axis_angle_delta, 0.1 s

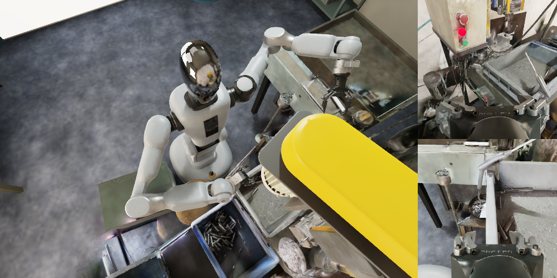R 344 127 88, -8 76 -64, 99 10 0, 65. L 295 582 293, 71 -39 -58, -49 -87 -2, 102. Camera 449 -196 1212, -32 16 -93, 45 89 0

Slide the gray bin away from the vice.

right position: -0.1 -0.1 -0.1; rotation: -0.81 0.39 0.45 0.1; gripper: 6.1
